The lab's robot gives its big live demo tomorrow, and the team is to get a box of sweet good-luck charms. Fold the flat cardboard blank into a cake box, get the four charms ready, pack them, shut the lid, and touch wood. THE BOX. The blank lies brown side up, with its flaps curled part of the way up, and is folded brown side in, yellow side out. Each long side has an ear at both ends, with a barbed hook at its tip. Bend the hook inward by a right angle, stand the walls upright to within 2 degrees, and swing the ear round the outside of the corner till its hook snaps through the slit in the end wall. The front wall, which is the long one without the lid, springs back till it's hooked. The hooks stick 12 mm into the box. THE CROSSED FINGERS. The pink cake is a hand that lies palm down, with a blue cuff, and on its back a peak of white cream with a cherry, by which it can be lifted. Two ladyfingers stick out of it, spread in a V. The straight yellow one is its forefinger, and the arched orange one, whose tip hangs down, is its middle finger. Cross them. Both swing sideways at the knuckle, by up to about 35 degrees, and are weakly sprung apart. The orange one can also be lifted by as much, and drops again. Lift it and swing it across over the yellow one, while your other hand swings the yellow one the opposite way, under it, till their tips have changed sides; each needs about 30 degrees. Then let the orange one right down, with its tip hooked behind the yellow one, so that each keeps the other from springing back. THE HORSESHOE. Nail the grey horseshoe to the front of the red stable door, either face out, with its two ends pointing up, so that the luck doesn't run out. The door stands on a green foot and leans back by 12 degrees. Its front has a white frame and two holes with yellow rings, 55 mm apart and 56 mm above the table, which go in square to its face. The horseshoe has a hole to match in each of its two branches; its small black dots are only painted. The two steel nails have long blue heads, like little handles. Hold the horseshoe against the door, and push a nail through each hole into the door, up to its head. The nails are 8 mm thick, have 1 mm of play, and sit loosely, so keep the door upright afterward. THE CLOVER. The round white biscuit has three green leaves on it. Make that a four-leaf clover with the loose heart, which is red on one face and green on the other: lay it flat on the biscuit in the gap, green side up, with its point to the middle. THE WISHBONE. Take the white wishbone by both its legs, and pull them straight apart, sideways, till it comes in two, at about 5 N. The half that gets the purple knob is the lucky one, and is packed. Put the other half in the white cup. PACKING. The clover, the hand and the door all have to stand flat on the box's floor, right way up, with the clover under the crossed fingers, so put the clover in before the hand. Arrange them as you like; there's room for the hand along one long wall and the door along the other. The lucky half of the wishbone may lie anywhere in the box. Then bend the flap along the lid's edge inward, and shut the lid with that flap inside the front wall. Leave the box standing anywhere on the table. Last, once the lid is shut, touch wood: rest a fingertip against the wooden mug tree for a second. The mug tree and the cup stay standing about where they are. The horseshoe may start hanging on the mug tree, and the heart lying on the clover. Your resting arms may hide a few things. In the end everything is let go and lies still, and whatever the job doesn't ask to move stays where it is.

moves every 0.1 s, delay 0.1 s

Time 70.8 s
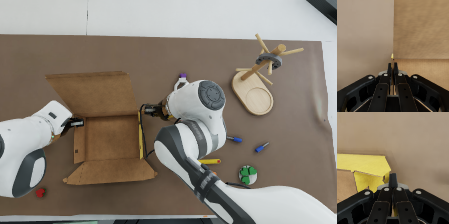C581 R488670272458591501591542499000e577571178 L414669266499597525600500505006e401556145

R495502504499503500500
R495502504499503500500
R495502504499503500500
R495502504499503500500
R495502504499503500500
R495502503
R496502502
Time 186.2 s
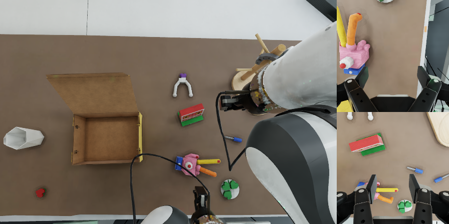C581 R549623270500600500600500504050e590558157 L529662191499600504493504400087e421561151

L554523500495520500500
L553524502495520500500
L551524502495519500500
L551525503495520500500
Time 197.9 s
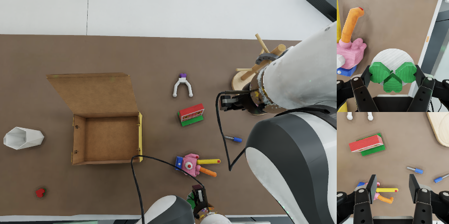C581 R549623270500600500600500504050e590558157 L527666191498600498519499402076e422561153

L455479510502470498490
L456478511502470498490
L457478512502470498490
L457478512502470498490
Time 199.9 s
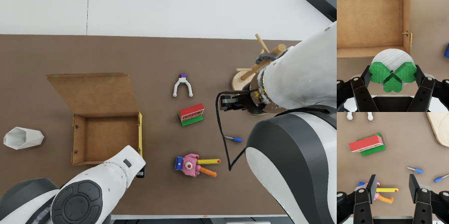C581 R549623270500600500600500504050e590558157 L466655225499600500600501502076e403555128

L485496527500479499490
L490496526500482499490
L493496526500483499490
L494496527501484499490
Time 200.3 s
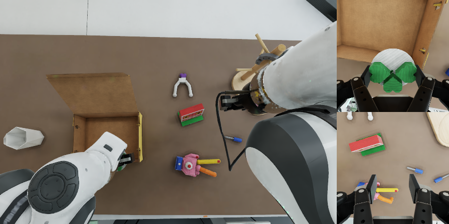C581 R549623270500600500600500504050e590558157 L458655230499600499597501522076e404555129

L495495528501486499490
L498495524501490500490
L501498520501492500490
L503500518501493500490
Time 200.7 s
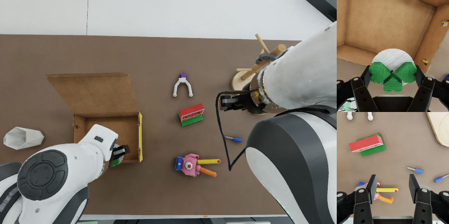C581 R549623270500600500600500504050e590558157 L455655234500600499594500533076e404555131

L502502517501494500490
L501503517501494501490
L501504517501495501490
L500504517502495501490
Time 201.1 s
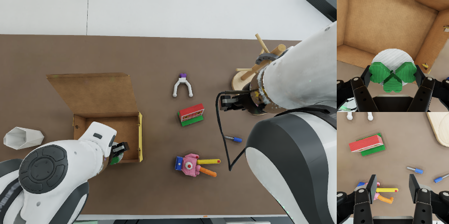C581 R549623270500600500600500504050e590558157 L455657235501600498593500537076e404555133

L501502516502496501490
L502500514502496501490
L502498513502497501490
L502497512502497501490
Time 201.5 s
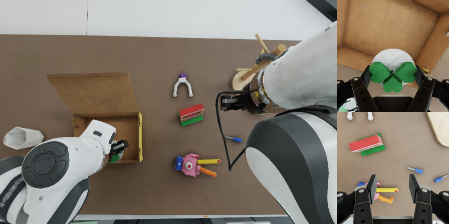C581 R549623270500600500600500504050e590558157 L454659237501600498592500539076e404555134

L502497512502498501490
L502497512502498501490
L502497512502498501490
L502497512502498501490
L502497511502498501490
L503497510
L503497507
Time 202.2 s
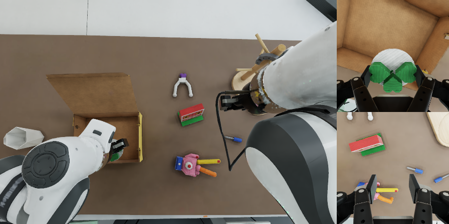C581 R549623270500600500600500504050e590558157 L454658238500600500592500540076e404555135

L504497506
L504497505
L504497505
L504497505
L504497505
L504498504
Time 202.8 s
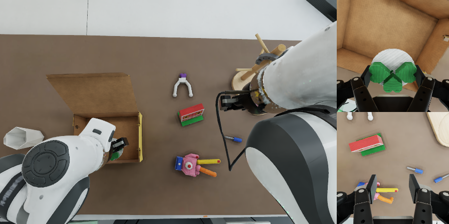C581 R549623270500600500600500504050e590558157 L454658239500600500592500540076e404555135

L503499502
hold
hold
hold
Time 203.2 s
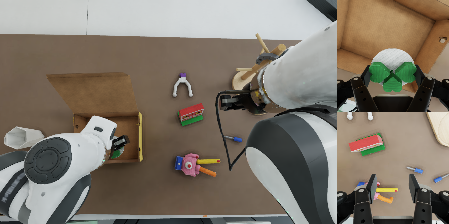C581 R549623270500600500600500504050e590558157 L455658240500600501591499541076e404555137

L499499498
L499499498
L499499498
L499499498
L499499498
L499499498
L499511499
L499522499
L499535499
L500545500
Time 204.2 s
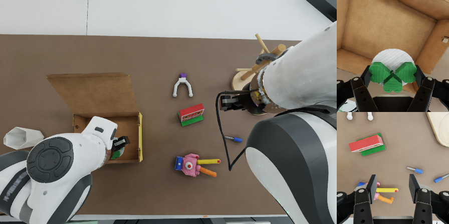C581 R549623270500600500600500504050e590558157 L455660239500600500591500541076e404555138

L501550501
L502548501
L503538501
L503531500
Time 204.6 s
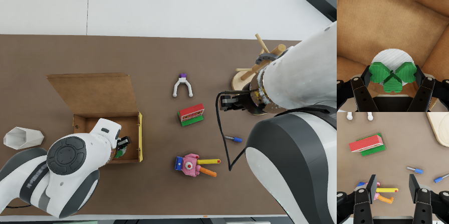C581 R549623270500600500600500504050e590558157 L454672239499600499591501541076e405556143

L503525500
L503522500
L502519500
L502517499
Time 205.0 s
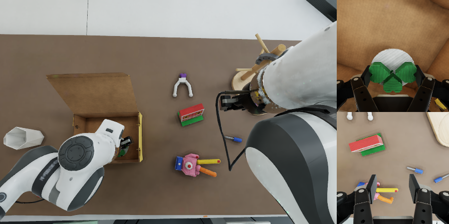C581 R549623270500600500600500504050e590558157 L455679239499600499591501541076e406557147

L503515499
L503515498
L503514498
L503515498
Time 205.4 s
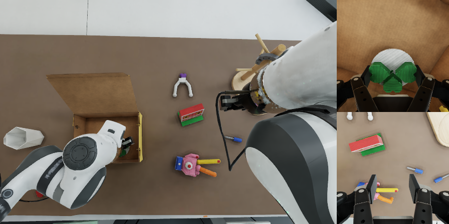C581 R549623270500600500600500504050e590558157 L455682239499600499591501540076e406557149

L502513499
L502510499
L502507500
L502506500
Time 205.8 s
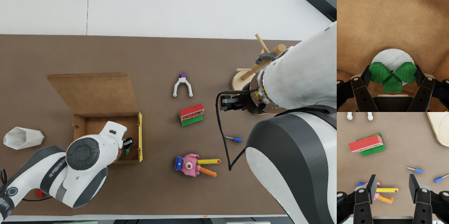C581 R549623270500600500600500504050e590558157 L455685239499600499591501540076e406557150

L502505500
L502505500
L502505500
L501505500
L500505500
L499503500
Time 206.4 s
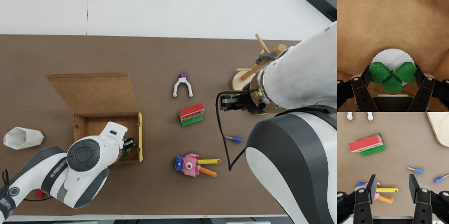C581 R549623270500600500600500504050e590558157 L456685238500600500591500540076e406557150

L499502501
hold
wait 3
L499501501
L498501500
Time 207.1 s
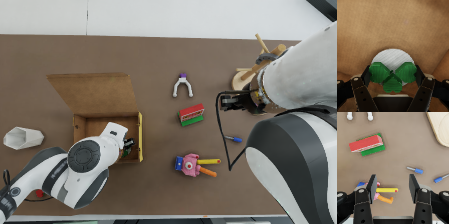C581 R549623270500600500600500504050e590558157 L456686238500600500591500540076e406557150

L498501500
L498501501
L498500501
L498500501
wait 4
L499502500
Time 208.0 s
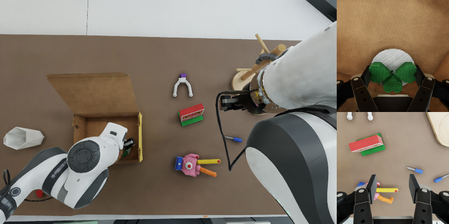C581 R549623270500600500600500504050e590558157 L456686238500600500591500541076e406557151

L500505500
L500507500
L500508500
L500506500
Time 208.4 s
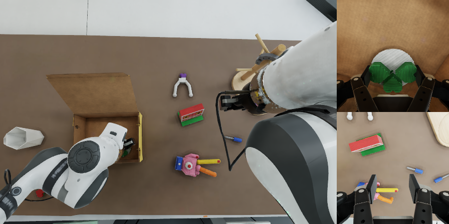C581 R549623270500600500600500504050e590558157 L455687238500600501591500540076e406557151

L501504500
hold
hold
hold
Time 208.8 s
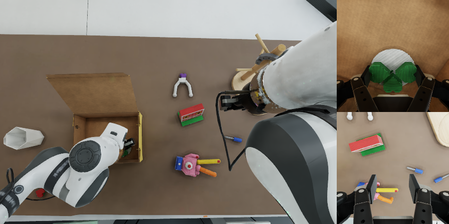C581 R549623270500600500600500504050e590558157 L455688238500600500591500540076e407558152

L501498501499500500514
L501495501499500500510
L501495501499500500510
L501495501499500500505
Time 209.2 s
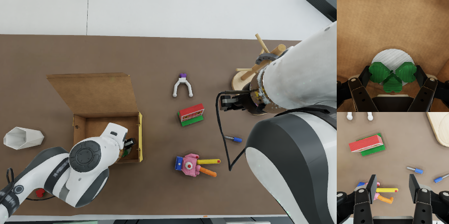C581 R549623270500600500600500504050e590558157 L455688238500600500591500540083e407558152

L501479500
L501463500
L500449499
L499440497
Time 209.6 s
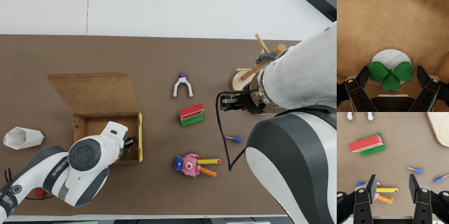C581 R549623270500600500600500504050e590558157 L456685240499600500591500540086e406557151

L499436494
L499435491
L488442488497503497500
L477449485495506497500
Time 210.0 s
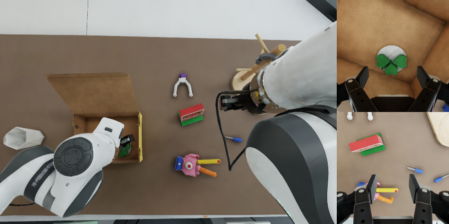C581 R549623270500600500600500504050e590558157 L455669241497600501591502542086e405556143

L466461484493509496500
L460470483491511495500
L458477482491512495500
L471483483492510495500
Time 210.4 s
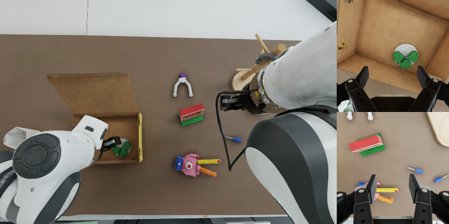C581 R549623270500600500600500504050e590558157 L444658239496600497593505535086e403555135

L473484482493510494500
L472483480492510494500
L466481479492512494500
L474482482493509494500
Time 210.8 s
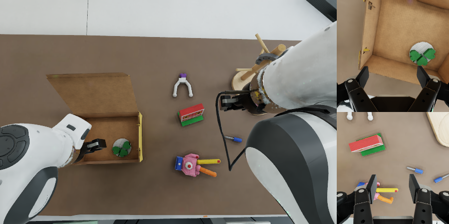C581 R549623270500600500600500504050e590558157 L432656237495599490596508527086e402555133

L473484480493510494469
L471487478493511494469
L467488476492513495470
L463494473492513495488
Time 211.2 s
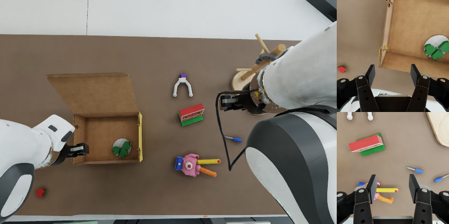C581 R549623270500600500600500504050e590558157 L422653233495599484598508519061e400555131

L461499470492514496500
L461503469493514497500
L464509465493514497500
L466513463493514497500
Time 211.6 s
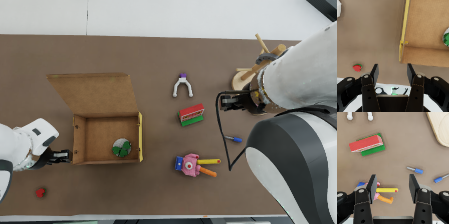C581 R549623270500600500600500504050e590558157 L410654228495597476599507508054e399555130

L467516461493514497500
L476510468495511497500
L477511467495511496500
L475512466495512496500
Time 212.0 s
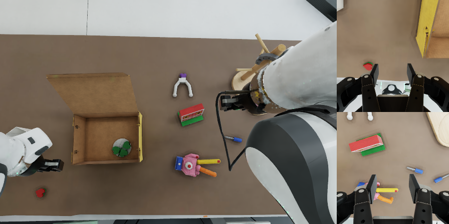C581 R549623270500600500600500504050e590558157 L400660221493595470600507498054e398555128

L471516463494513496500
L477512469496511496500
L477513469496511496500
L476514469496512497500
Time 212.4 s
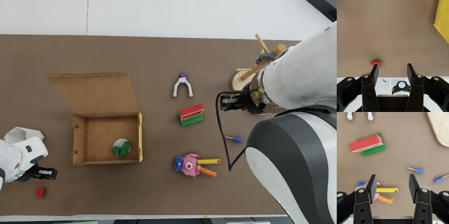C581 R549623270500600500600500504050e590558157 L392665213491593464599506489054e397555127

L474517468496513496500
L479514473497511496500
L482513475498510496500
L484511478499509496500
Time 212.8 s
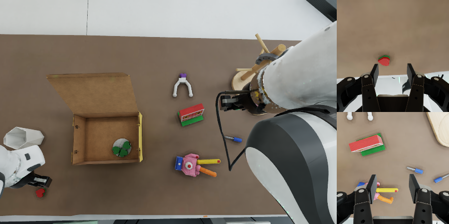C581 R549623270500600500600500504050e590558157 L384670206487590459598505480054e397555126

L486509480499509496500
L488507482499508496500
L491506484500507496500
L493504487500506496500
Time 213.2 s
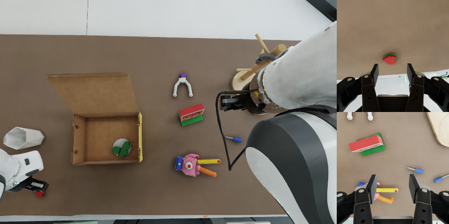C581 R549623270500600500600500504050e590558157 L380674202485589457597504475054e396555126

L494503488501506496500
L494503489501506496500
L495503489501506496500
L495503488501506496500
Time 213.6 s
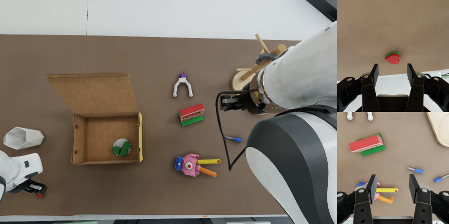C581 R549623270500600501600500504050e590558157 L377675200484588456596503472054e396555126

L496502490501505496500
L498500492501504496500
L500499493502504496500
L501498494502504496500
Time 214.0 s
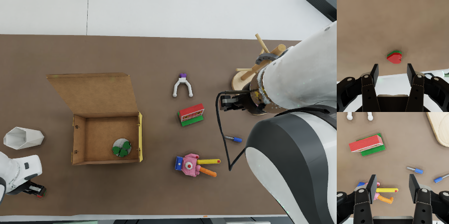C581 R549623270500600500600500504050e590558157 L376676199484588455596503471054e396555126

L501498494502504496500
L501498494502503496500
L501498494502503496500
L501498494502503496500
L501498495502503496500
L501498495502503496500
L502498495502503497500
L502498496502503497500
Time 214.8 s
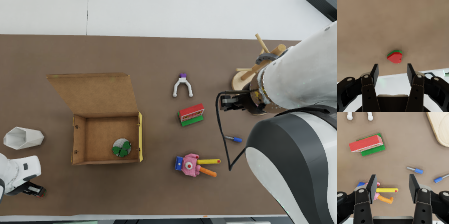C581 R549623270500600500600500504050e590558157 L376676198484588455595502470054e396555126

L502499496502502497500
L502499496502502497500
L502499496501502498500
L502499496501502498500
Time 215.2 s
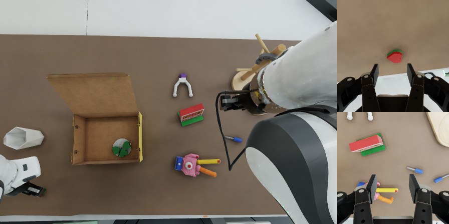C581 R549623270500600500600500504050e590558157 L376676198484588456595501469054e396555125

L502499497501502498500
L502499497501502498500
L502499497501502498500
L502499497501502498500
L502499497501502498500
L502499497501502498500
L502499498
L502499498
L502499499
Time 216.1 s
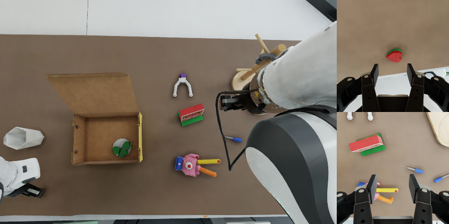C581 R549623270500600500600500504050e590558157 L376676197485589456595501468054e396555124

hold
hold
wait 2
L502508501
L503515501501499499500
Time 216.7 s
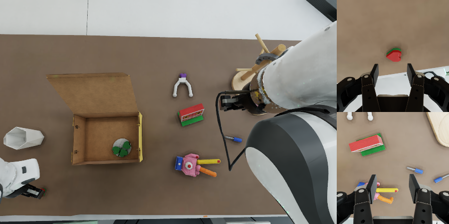C581 R549623270500600500600500504050e590558157 L376676197485589457595501468054e396556123

L503515501
L502516499
L501516498
L500515498
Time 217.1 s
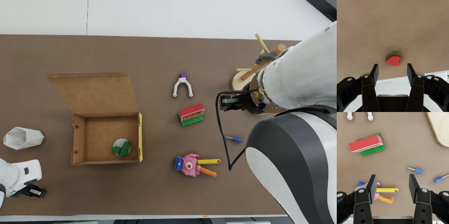C581 R549623270500600500600500504050e590558157 L376679197485590458595500467054e396556123

L500513499
L499512499498498501500
L498512499498498501500
L497513499498498501500
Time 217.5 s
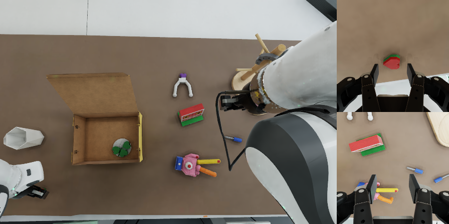C581 R549623270500600500600500504050e590558157 L376682195486590459595500467054e396556123

L497514499497498501500
L497512500497498501500
L496510501497498501500
L496508502498498502500
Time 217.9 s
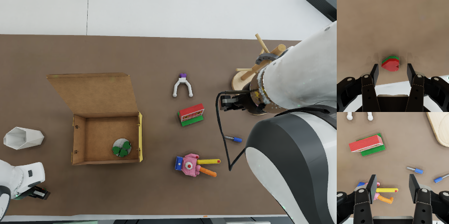C581 R549623270500600500600500504050e590558157 L376684194487590459595499468054e396556123

L496506503498498502500
L496506503498498502500
L496506503498498502500
L496506503498498502500
L496506502497498502500
L496505502497498502500
L496505502497498502500
L496505502497498502500
L496505502497498502500
L496505502497498502500
L496505503498498502500
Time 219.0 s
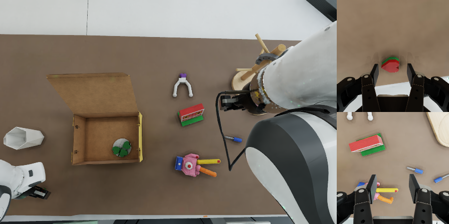C581 R549623270500600500600500504050e590558157 L376685194487590459595499468054e396555124

L497503504
L498501505
L498499505
L498498504
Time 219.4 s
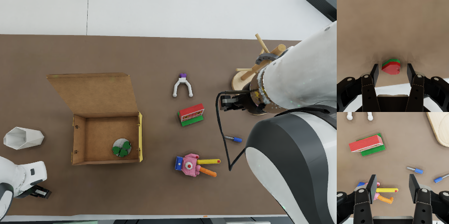C581 R549623270500600500600500504050e590558157 L376686194487589457595499469054e396555126

L498498504
L499499503
L499499502
L500499502
L500499502
L500499502
L500499502
L500499502
L500499502
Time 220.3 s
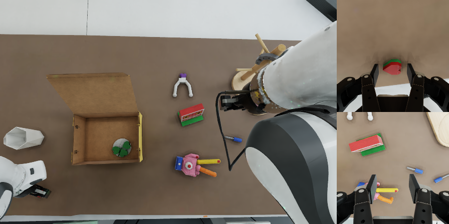C581 R549623270500600500600500504050e590558157 L376686195486589457595500469054e396555127

hold
L500500501499500500460
L500500500499500500460
L500500500499500500460
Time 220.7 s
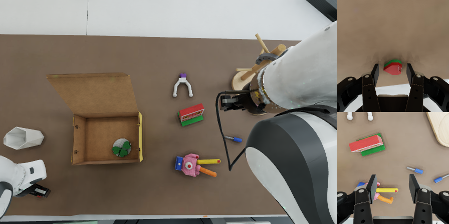C581 R549623270500600500600500504050e590558157 L376686195486589457595500470044e396555127

L500500499499500500464
L500500499500500500468
L500500499500500500468
L500500499500500500468
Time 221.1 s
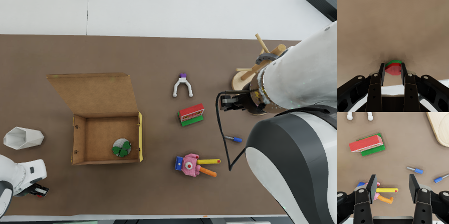C581 R549623270500600500600500504050e590558157 L375686195486589457595500470032e396555127

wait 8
R492500495502497506500 L501485499
R483501490505495513500 L502470499
R485501490505495513500 L502469499
R485502484507495516500 L514463503499497496490
R483501478508494519500 L525462504497494491490
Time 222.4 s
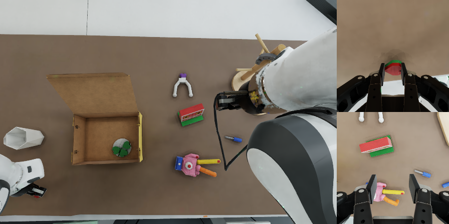C581 R545623271491600503599509507050e591557156 L375681196485588456595501470032e396555126

R487501478507495516500 L527469503497494491490
R488501476507495515500 L536472507496493488490
R487501476507495516500 L545474509495492485490
R486502477507495516500 L548476510495491484490
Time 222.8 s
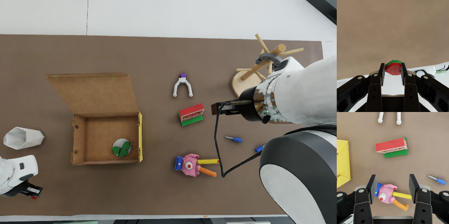C581 R539623268476597507596523512050e594555150 L380673197493588452597495476032e396555126

R486503477508495517500 L550477513493490483490
R485504476508494517500 L551477515492489482490
R486504476508495516500 L548479516492490483490
R486503475508495516500 L549478517492489483490
